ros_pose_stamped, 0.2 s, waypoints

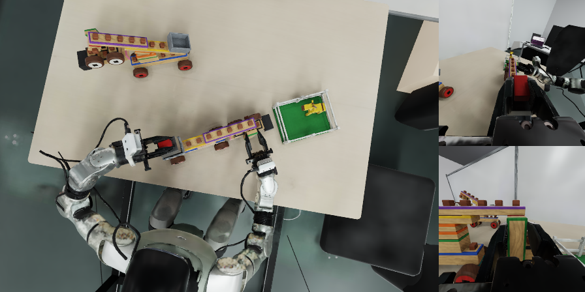R 382 -128 137, 81 53 26, 55 -84 1, 31. L 290 87 253, 50 -85 -14, -84 -52 17, 20. Camera 268 -50 935, 7 1 -100, 25 -97 0
right_pose: {position: {x: 0.3824, y: -0.1276, z: 0.1374}, orientation: {x: -0.581, y: -0.176, z: -0.762, w: 0.226}}
right_gripper: {position: 0.0312}
left_pose: {position: {x: 0.2895, y: 0.0874, z: 0.2533}, orientation: {x: 0.685, y: -0.319, z: 0.539, w: 0.372}}
left_gripper: {position: 0.0200}

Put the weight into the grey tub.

right_pose: {position: {x: 0.3829, y: -0.1281, z: 0.1376}, orientation: {x: -0.581, y: -0.175, z: -0.763, w: 0.225}}
right_gripper: {position: 0.0000}
left_pose: {position: {x: 0.2910, y: 0.0898, z: 0.2453}, orientation: {x: 0.685, y: -0.325, z: 0.541, w: 0.364}}
left_gripper: {position: 0.0000}
